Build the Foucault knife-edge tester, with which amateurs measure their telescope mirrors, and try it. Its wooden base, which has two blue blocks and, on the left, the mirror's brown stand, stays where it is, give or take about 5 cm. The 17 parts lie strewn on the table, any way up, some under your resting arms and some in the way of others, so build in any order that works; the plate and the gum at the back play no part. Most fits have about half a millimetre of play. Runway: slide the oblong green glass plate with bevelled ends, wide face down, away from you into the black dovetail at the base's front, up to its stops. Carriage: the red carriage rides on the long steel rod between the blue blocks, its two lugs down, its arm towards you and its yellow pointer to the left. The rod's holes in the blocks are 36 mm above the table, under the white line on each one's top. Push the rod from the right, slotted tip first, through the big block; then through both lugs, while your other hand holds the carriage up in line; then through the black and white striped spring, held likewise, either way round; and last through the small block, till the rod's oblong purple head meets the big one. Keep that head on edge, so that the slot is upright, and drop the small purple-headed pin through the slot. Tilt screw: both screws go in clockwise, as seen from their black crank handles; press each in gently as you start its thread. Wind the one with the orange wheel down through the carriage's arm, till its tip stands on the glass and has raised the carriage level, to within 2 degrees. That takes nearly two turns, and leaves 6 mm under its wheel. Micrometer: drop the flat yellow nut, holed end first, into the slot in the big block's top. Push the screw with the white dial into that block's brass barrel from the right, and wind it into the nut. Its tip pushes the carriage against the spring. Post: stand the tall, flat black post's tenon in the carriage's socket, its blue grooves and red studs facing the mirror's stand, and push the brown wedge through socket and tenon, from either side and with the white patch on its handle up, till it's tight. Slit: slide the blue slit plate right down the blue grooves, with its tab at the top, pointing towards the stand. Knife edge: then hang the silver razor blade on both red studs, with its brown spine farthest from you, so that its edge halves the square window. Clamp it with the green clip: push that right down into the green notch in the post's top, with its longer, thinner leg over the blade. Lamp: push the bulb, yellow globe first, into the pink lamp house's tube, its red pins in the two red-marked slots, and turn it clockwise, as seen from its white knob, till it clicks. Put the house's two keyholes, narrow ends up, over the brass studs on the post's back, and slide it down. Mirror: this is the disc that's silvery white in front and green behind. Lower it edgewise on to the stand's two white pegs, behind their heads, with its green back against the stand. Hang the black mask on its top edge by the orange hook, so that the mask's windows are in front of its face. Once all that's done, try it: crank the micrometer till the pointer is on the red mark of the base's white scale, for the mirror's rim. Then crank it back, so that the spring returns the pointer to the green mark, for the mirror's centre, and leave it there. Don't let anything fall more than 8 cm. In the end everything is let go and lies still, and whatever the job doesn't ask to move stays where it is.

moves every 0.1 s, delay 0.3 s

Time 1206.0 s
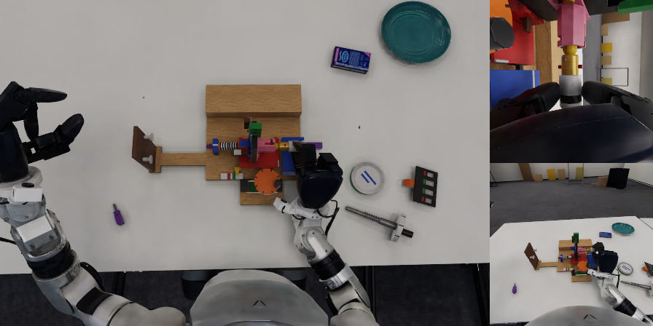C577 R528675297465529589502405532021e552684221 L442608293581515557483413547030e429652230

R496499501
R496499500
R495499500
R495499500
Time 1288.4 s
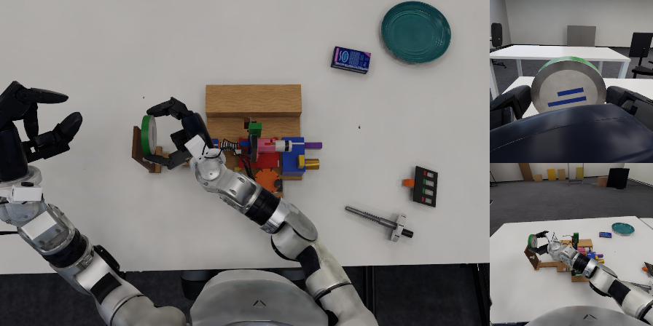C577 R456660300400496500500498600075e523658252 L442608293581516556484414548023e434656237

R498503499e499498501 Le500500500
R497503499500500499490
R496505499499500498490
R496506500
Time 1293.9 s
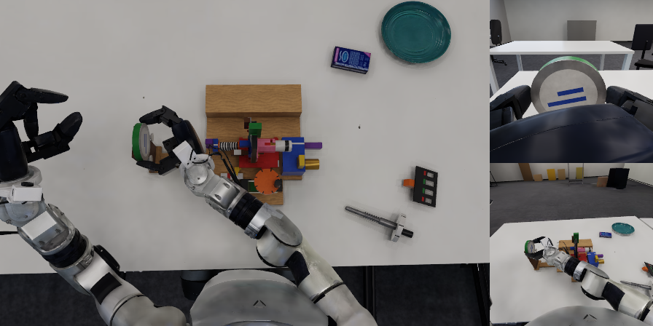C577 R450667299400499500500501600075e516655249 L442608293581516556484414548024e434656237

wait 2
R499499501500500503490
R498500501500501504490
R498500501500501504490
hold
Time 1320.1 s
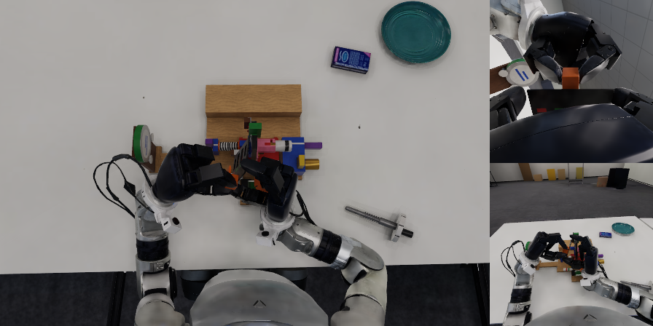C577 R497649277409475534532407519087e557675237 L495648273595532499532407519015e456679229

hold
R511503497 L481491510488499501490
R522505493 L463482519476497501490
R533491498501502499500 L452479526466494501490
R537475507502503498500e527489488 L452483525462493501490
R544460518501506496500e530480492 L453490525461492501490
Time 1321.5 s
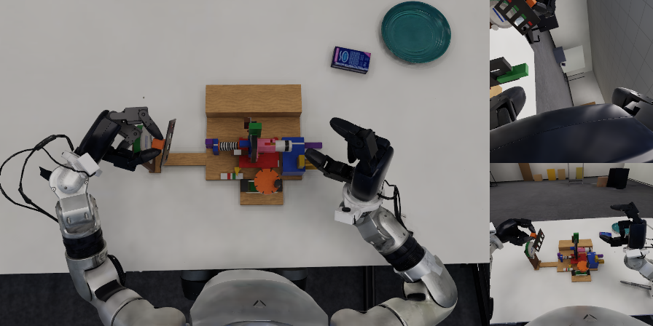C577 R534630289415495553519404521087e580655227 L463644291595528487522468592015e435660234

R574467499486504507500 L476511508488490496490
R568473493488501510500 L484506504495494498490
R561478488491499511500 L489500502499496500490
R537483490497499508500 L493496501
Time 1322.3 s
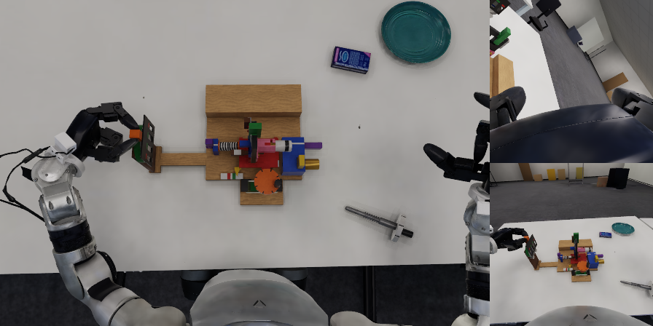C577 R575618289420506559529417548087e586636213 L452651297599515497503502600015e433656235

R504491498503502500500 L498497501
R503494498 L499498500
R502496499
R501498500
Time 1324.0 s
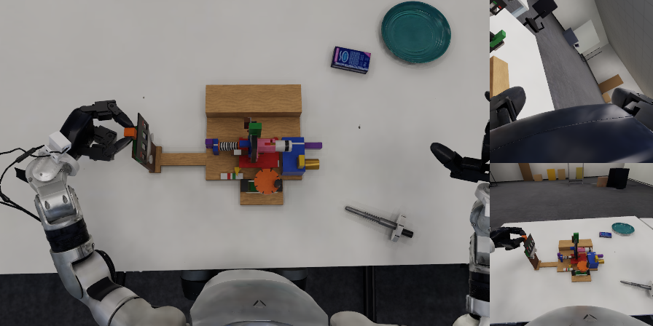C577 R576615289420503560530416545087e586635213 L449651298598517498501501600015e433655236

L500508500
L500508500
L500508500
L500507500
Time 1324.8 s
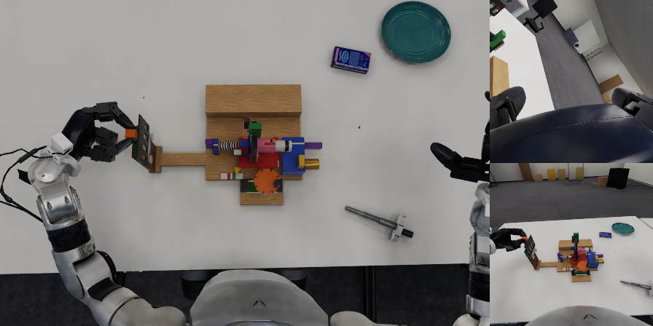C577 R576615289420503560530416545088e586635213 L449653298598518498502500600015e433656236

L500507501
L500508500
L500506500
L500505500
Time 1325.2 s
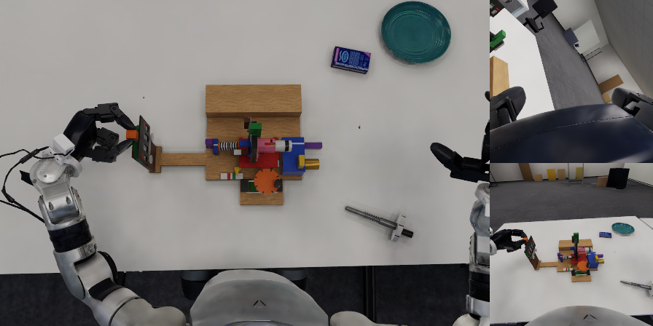C577 R576615289420503560530416545088e586635213 L449654298598518498502500600015e433656235

L500504500
L501504500
L500504500
L500502500
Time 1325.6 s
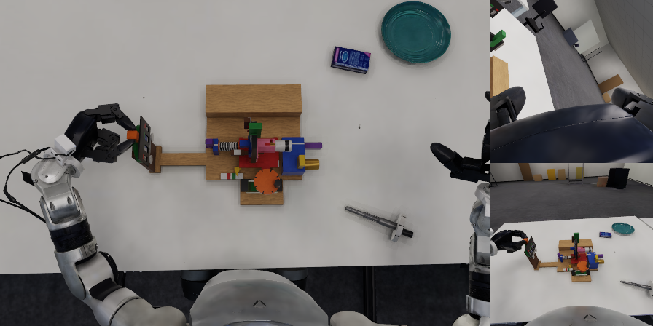C577 R576615289420503560530416545088e586635213 L449655298598518498502500600015e433657235

hold
L500503500
L500504500499499500490
L500506499
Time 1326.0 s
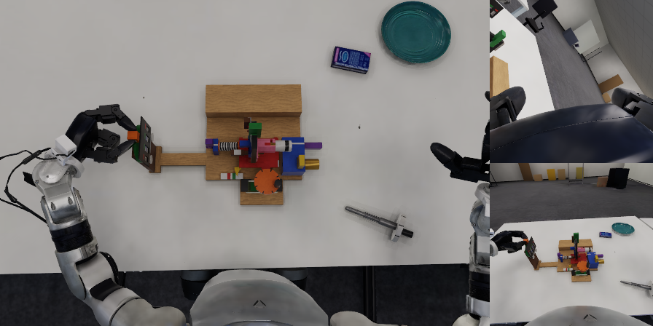C577 R576615289420503560530416545088e586635213 L449656298598518498501501600015e434657235

L500508499497499500490
L500500500500500500490
hold
hold
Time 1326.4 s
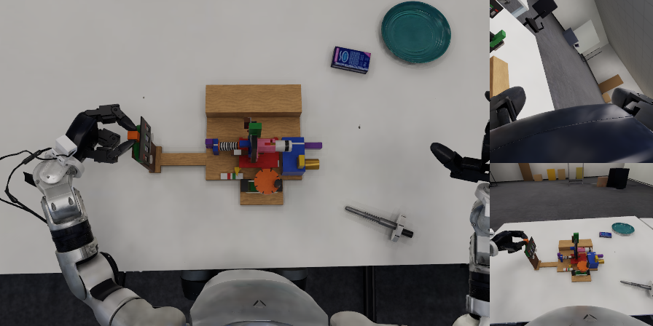C577 R576615289420503560530416545088e586635213 L449656298598518499501500600015e434657235

hold
L500501500500500500520
L500501500500500500520
L500501500500500500513
L500500500500500500509
L500500500500500500507
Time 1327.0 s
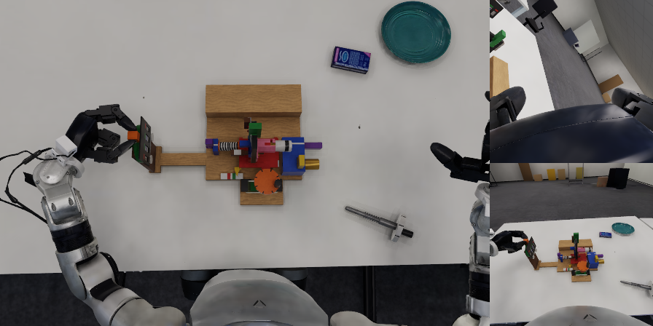C577 R576615289420503560530416545088e586635213 L449656298598518499501500600017e434657235

L500500500500500500506
L500499500500500500505
L500499500500500500505
L500500500500500500505
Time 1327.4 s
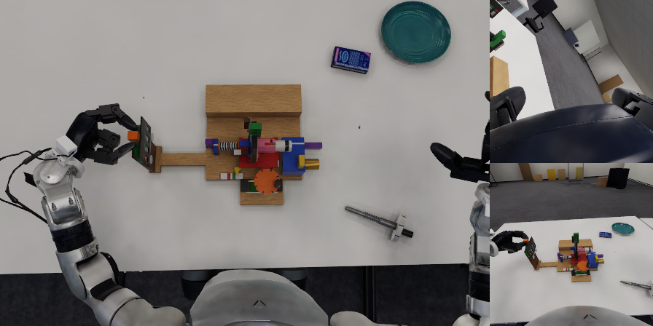C577 R576615289420503560530416545088e586635213 L449656298598518499501500600023e434657235

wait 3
L490494500
L479489500
L478475504511496505500
L483465508521492510500
L492454508530490513500
L496447507535489514500
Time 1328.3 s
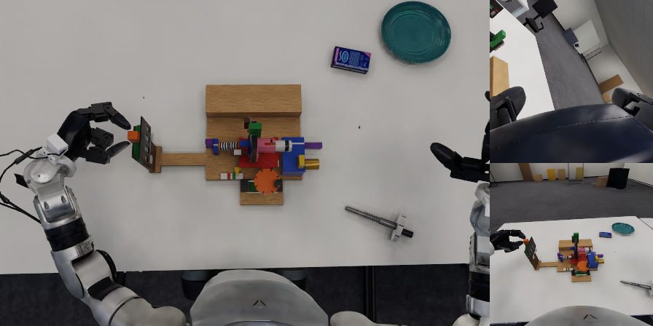C577 R576615289420503560530416545088e586635213 L445654298598518500501499600024e433655236

L498441501537488513500
L499440496537487512500
L501439489537488511500
L503438484538488510500
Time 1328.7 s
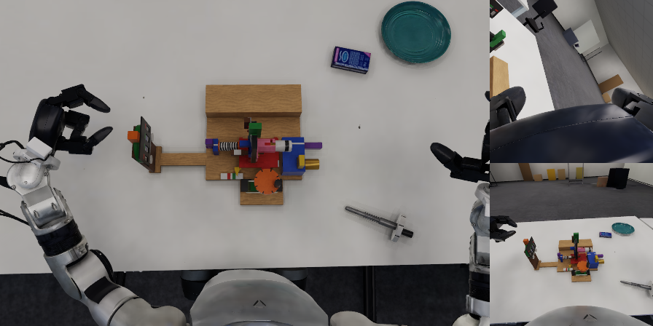C577 R576615289420503560530416545088e586635213 L442639301594528520491465593024e432654236

L504443479536489508500
L505449476533490507500
L503468483520494504500
L502486492509497502500
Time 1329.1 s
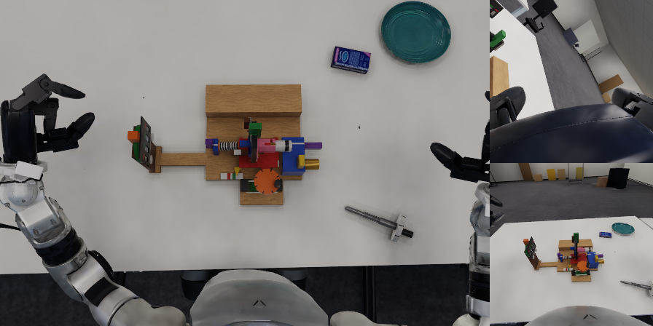C577 R576615289420503560530416545088e586635213 L442618298586523546484427567024e432654235

L500497499
hold
hold
hold
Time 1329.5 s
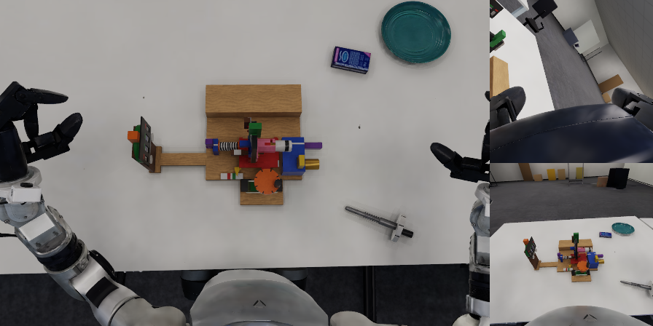C577 R576615289420503560530416545088e586635213 L443608293582515556483414547024e432655235

R499504500499499499500e500501500
R495515502495498498500e500505500
R489531504489496495500e501511500
R484547505484494492500e501517499
R481557502481493490500e501521497
R481565498478494488500e500524494
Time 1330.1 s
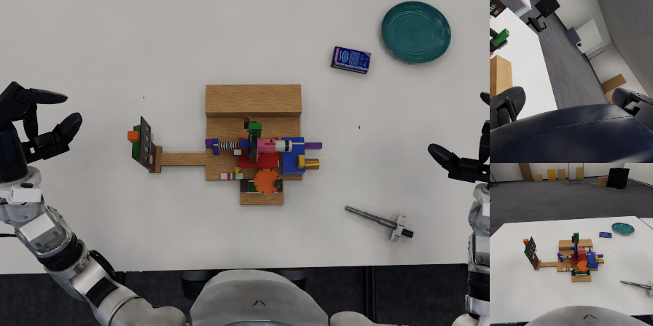C577 R576618289419507559529418549088e586637213 L443607293581515556483413547024e432655235

R484571492476496486500e498528489
R490571485477498485500e496529485
R498568479477501484500e494529480
R507565474477505483500e492527476
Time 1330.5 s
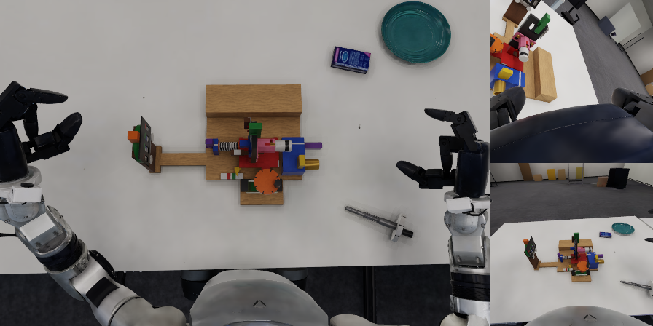C577 R570641290417529548517432571088e586645211 L443607293581515556483413547024e432655235

R515559470477509483500e489524472
R523553465478512483500e487520470
R529545462478515484500e486516469
R532537460480516485500e485512469
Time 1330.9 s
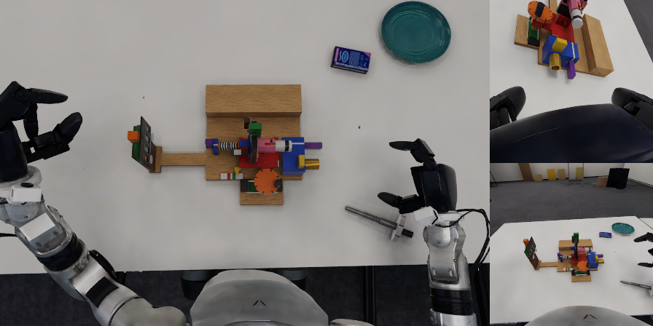C577 R569665283423551537510452587088e584655205 L443607293581515556483413547024e432655235

R531529460482516487500e486508472
R527521462485515489500e487504475
R522513469488512490500e490502481
R513507480492508493500e493500488
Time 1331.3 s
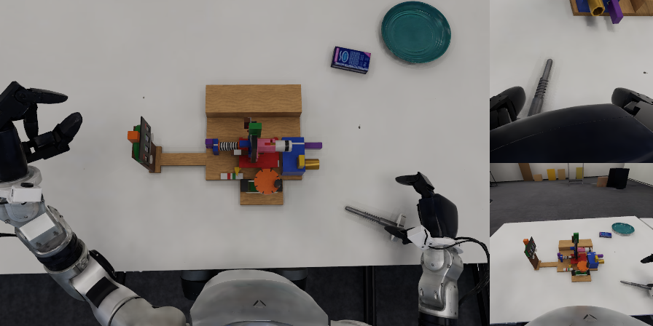C577 R580685267441575531523479595088e578661193 L443607293581515556483413547024e432655235

R506503490496503496500e497500494
R500501495
R498501497
R498501497
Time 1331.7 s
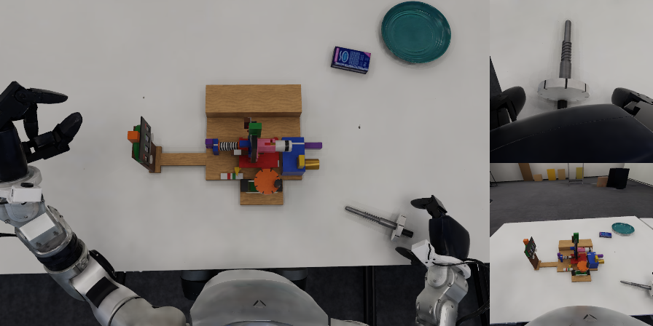C577 R587690257452583528535489593088e574663187 L443607293581515556483413547024e432655235

R498501497
R498501497
R498501498
hold
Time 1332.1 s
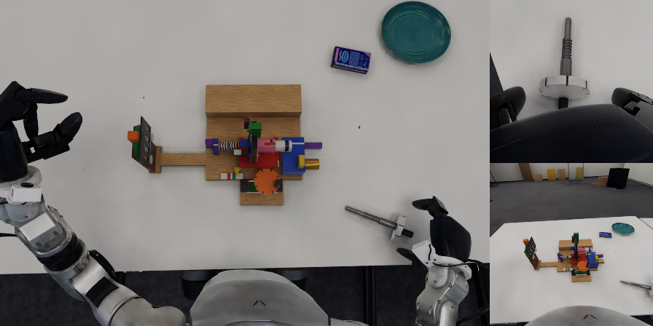C577 R588690257453584527536490593088e574663187 L443607293581515556483413547024e432655235

hold
R499503500500500500490
R498506500500500500490
R498509500500501500494
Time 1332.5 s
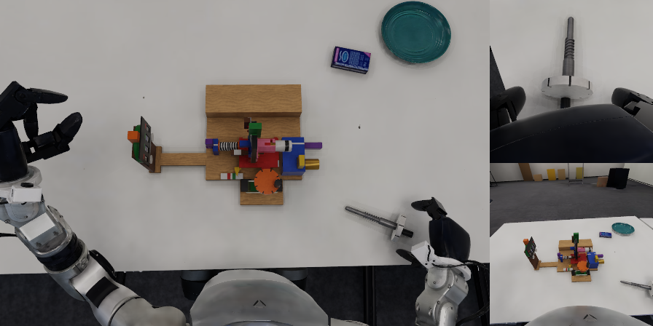C577 R587690256453584527535490593088e574663187 L443607293581515556483413547024e432655235

R498509500
R499506500
R500503501
hold
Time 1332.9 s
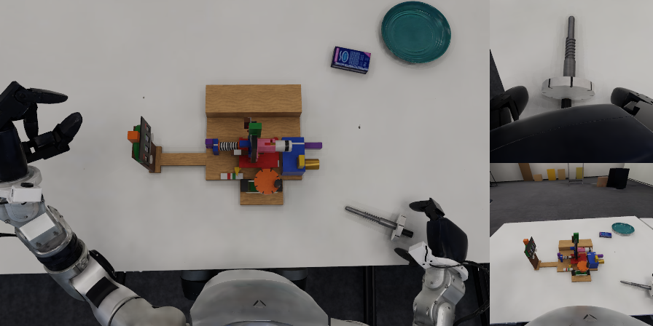C577 R587691256453584527535490593084e573663186 L443607293581515556483413547024e432655235

hold
hold
hold
hold
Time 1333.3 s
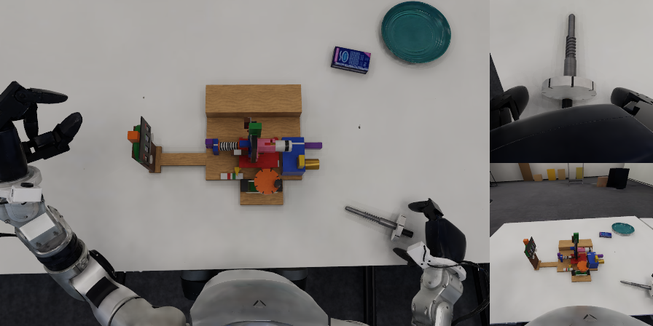C577 R587692256453584527536490593083e573663186 L443607293581515556483413547024e432655235

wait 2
R499502501
R498504501
R498506501499499500500
R498507501
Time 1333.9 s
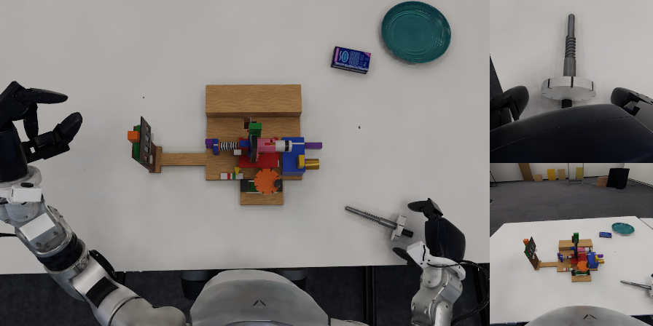C577 R586693256453584527536490593083e573664187 L443607293581515556483413547024e432655235

R498507501
R497507502
R497507501
R497507501
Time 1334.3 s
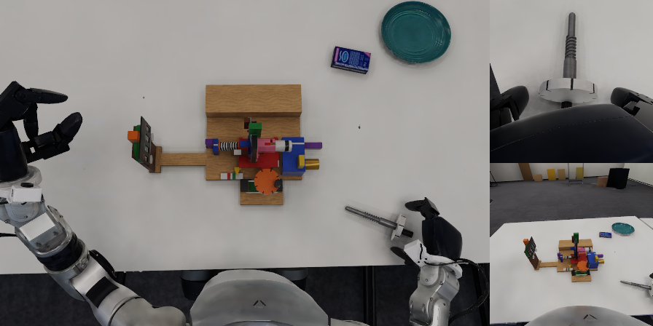C577 R586694257453584526535491593083e573664187 L443607293581515556483413547024e432655235

R498505500
R499503500
hold
hold
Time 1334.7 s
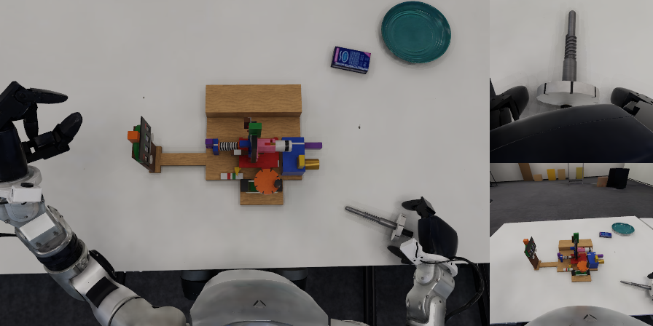C577 R585697257453584526535491593083e573665188 L443607293581515556483413547024e432655235

R499500500500500500467
R499500500500500500467
R500500500500500500476
R499499500500500500489
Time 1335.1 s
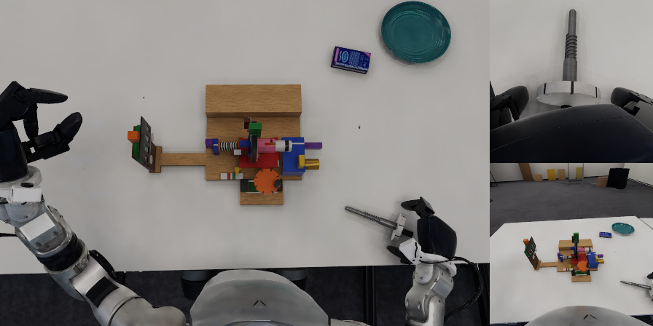C577 R585697257453584526535491593083e573665188 L443607293581515556483413547024e432655235

R499499500500500500490
R500499500500500500490
R500500500
hold
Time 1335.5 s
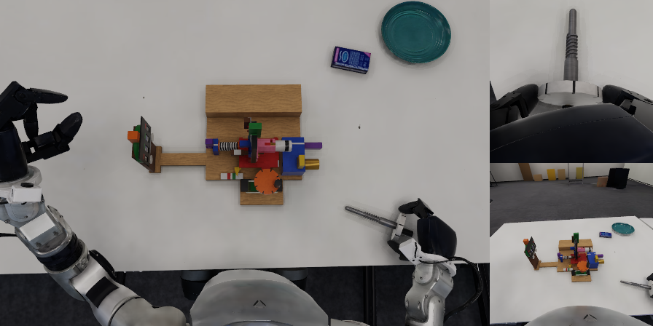C577 R585697257453585526535491593063e572665188 L443607293581515556483413547024e432655235

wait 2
R500490500
R500480500
R496479516504495504490
R492484531508491509490
R488496547509484514490
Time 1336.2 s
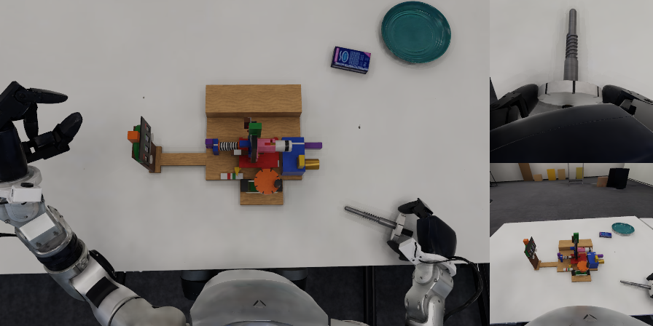C577 R585696257453585525535492593063e573665189 L443607293581515556483413547024e432655235

R484506554507480516490
R484510552504481513490
R485512543501483510490
R488511533500487506490
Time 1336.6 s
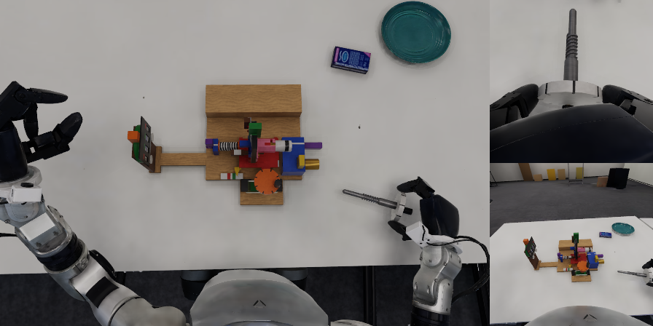C577 R583690268445579528526485595063e576666196 L443607293581515556483413547024e432655235

R490510527499489504490
R489508518498493501490
R487504512499495500490
R490501506
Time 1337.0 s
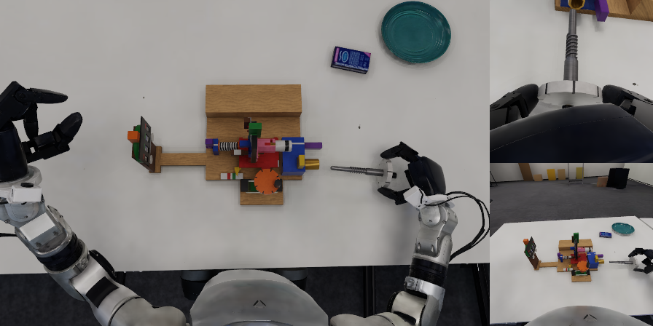C577 R577692288430569518507481598063e576668217 L443607293581515556483413547024e432655235

R495497505
R498496503
R498496503
R498495504
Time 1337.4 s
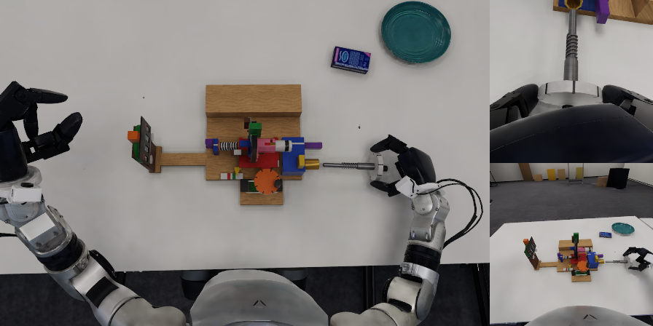C577 R574695291429569513501483599063e575668223 L443607293581515556483413547024e432655235

R499496503
R499497502
hold
hold
R498498501
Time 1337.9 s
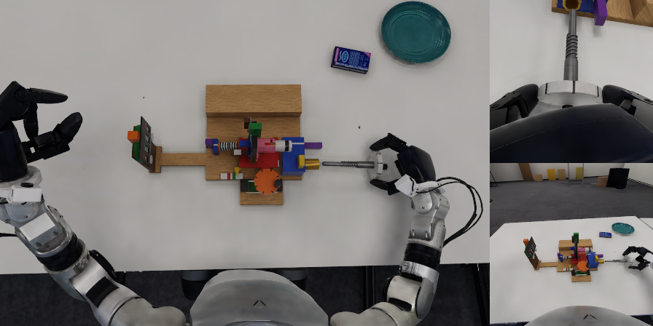C577 R574694292429569513501482598063e575668224 L443607293581515556483413547024e432655235

R497498501
R495497501500499500490
R495499500499498500490
R496500499
R498501499
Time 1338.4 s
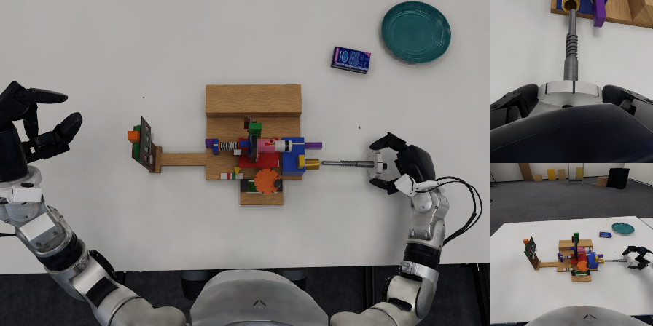C577 R573693292429569513500482598063e575668224 L443607293581515556483413547024e432655235

hold
hold
hold
R498501499
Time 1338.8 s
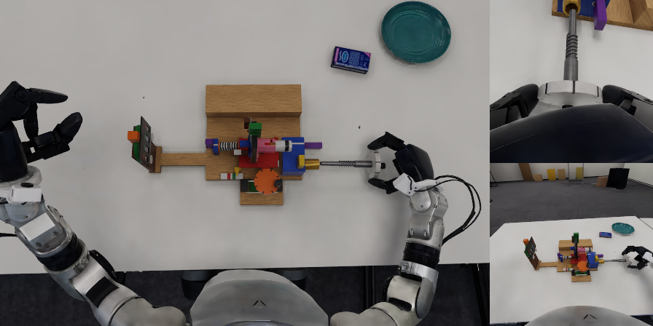C577 R572693292429569512499482598063e575668224 L443607293581515556483413547024e432655235

hold
hold
hold
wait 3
R499500500
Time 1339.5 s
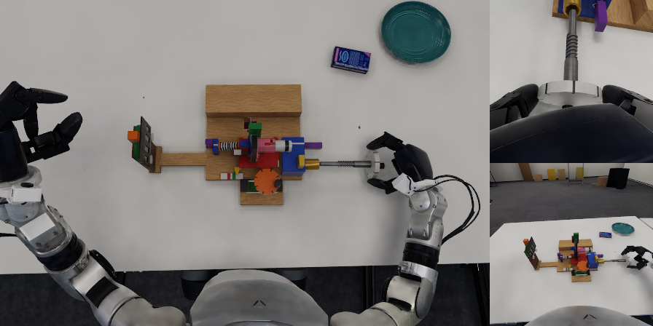C577 R572693292429569511499482598063e575668224 L443607293581515556483413547024e432655235

R497500500
R496500500
R496500500
R496500501
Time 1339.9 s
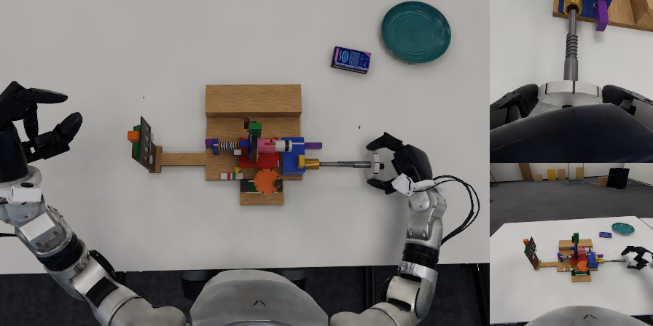C577 R572693292429569511499483598063e575668223 L443607293581515556483413547024e432655235

R496500500
R496500500
R496500500500500500490
R496501500
